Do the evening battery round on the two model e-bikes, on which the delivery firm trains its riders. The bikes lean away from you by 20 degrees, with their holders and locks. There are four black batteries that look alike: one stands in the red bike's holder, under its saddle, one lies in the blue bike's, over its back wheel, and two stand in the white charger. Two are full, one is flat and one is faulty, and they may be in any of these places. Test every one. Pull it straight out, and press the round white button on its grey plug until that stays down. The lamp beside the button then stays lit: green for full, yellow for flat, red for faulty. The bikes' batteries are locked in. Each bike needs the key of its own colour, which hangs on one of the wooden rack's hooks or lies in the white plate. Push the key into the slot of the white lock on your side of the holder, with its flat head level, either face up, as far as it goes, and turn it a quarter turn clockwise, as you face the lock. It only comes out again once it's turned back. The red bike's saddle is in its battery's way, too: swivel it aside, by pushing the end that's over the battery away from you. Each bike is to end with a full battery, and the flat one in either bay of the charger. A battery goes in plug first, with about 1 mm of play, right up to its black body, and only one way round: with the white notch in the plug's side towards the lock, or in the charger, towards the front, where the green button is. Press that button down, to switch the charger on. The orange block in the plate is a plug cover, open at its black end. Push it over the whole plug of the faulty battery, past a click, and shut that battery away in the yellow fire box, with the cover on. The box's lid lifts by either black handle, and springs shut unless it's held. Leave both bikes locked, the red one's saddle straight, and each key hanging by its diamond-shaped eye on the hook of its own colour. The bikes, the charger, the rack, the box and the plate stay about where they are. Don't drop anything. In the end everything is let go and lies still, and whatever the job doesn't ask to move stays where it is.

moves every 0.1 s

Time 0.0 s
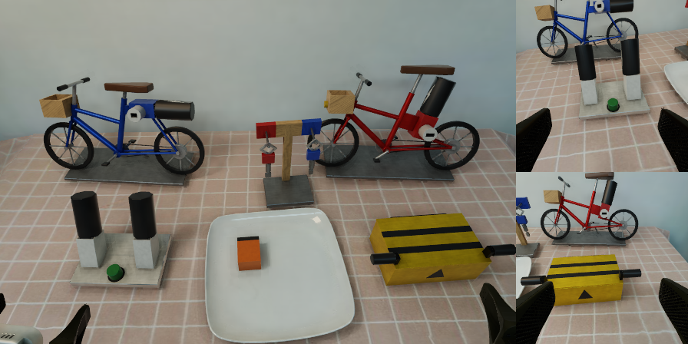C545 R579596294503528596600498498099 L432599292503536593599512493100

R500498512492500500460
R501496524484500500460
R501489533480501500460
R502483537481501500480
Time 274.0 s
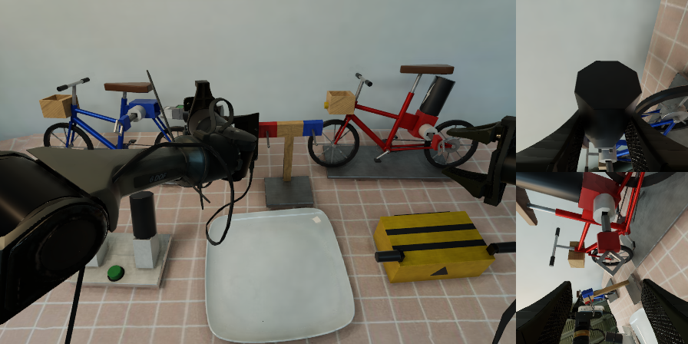C545 R580597357437531571508594466065 L466593383461529588494594466036

L491502499500496499490
L492501499500497499490
L494501499
L495501498
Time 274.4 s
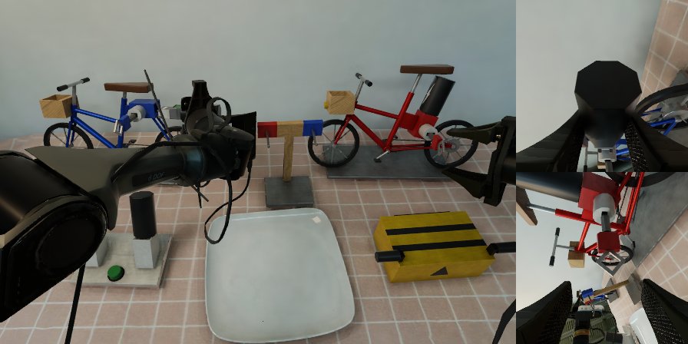C545 R580597357437531571508594466065 L465593383460529587495594466036

L497501498
L498501498
hold
hold
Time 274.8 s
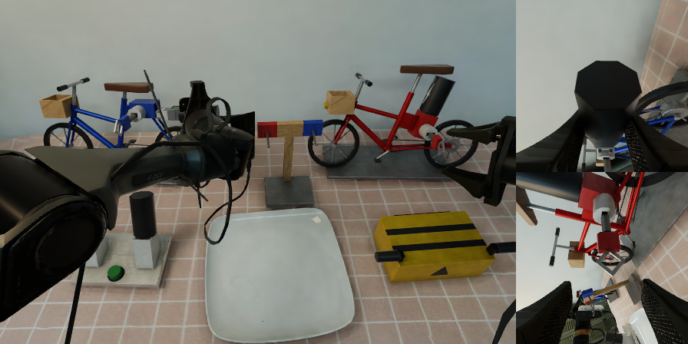C545 R580597357437531571508594466065 L464593383459529587496594466036

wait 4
R500503507 L499499503
R499505514 L497500505501500499490
R499508520500499501500 L496500509
R499510524 L497501512
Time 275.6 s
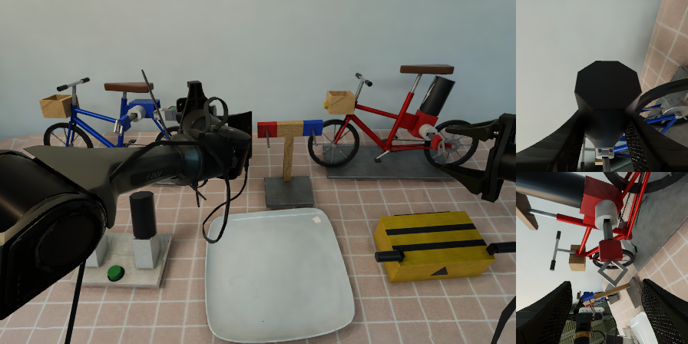C545 R581598360436531571508594467065 L463594384458529586496594466036

R499511524 L501502514
R499510522500500501500 L504502514500502499490
R500509519 L505502512
R500508516 L504501510
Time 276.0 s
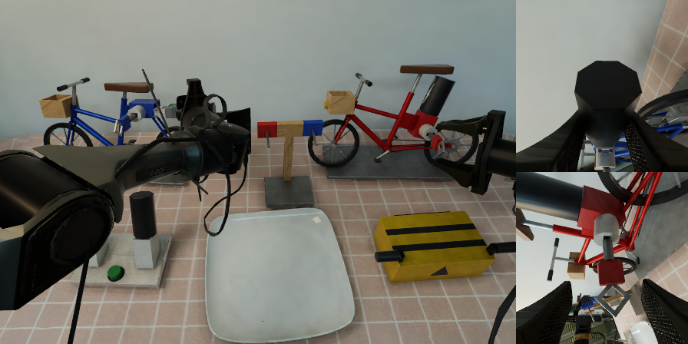C545 R580600366435530570507594467065 L462594387458529586497594467036

R499507514 L503502509
R499507513 L503502508
R499506512 L504501507500502499490
R500506512499501500481 L503501508
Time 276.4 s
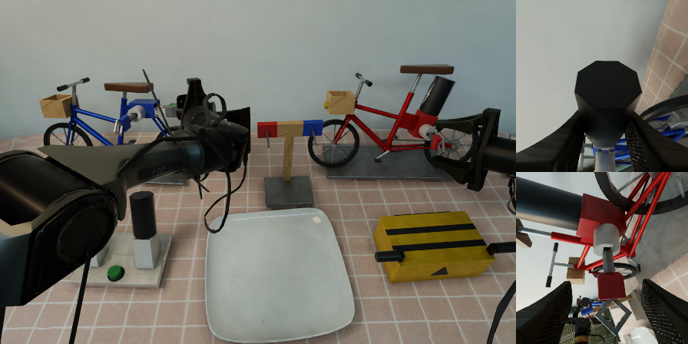C545 R580602369436529571508594468061 L462595388458529586497594467036

R500506512499501500481 L503501508
R500506511499501500489 L503501508
R499505508 L504501506
R499504506 L504500505
